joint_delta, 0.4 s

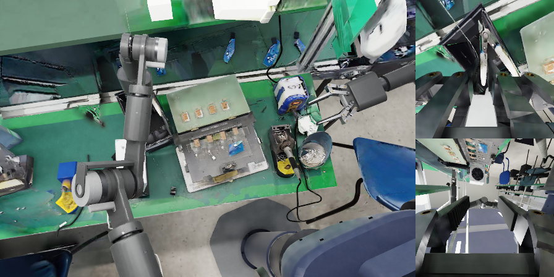R joints -85 43 79 -107 129 70 94, 368 -174 296, 1 99 -10, -99 0 -11, 52. L joints 6 89 138 40 133 113 4, 636 271 171, -1 8 -100, -53 -84 -7, 12. Camera 183 230 1226, 24 -10 -97, -38 -92 0

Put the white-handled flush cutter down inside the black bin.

R500500500500500500500502 L504497499491514495520488
